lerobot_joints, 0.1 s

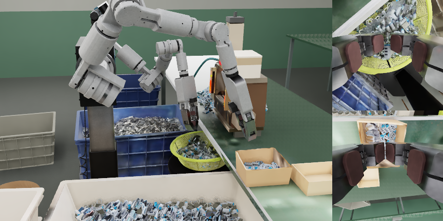R joints 57 64 -63 -83 -39 -56 21, 595 -517 177, 34 8 -94, -1 100 8, 17. L joints -138 -106 150 -97 -38 111 -46, 472 -29 12, 13 -26 -96, -63 -77 12, 17. Camera 84 -1769 769, 13 93 -34, 99 -14 0
{"right_j1.pos": 56.8, "right_j2.pos": 64.3, "right_j3.pos": -62.9, "right_j4.pos": -83.0, "right_j5.pos": -39.4, "right_j6.pos": -56.3, "right_j7.pos": 20.9, "right_grip.pos": 17, "left_j1.pos": -138.5, "left_j2.pos": -106.1, "left_j3.pos": 150.3, "left_j4.pos": -96.6, "left_j5.pos": -37.9, "left_j6.pos": 110.7, "left_j7.pos": -45.5, "left_grip.pos": 17}

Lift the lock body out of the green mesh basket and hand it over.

{"right_j1.pos": 56.8, "right_j2.pos": 64.3, "right_j3.pos": -62.9, "right_j4.pos": -83.0, "right_j5.pos": -39.4, "right_j6.pos": -56.3, "right_j7.pos": 20.9, "right_grip.pos": 16, "left_j1.pos": -139.9, "left_j2.pos": -104.6, "left_j3.pos": 149.5, "left_j4.pos": -97.9, "left_j5.pos": -39.7, "left_j6.pos": 110.9, "left_j7.pos": -46.8, "left_grip.pos": 16}
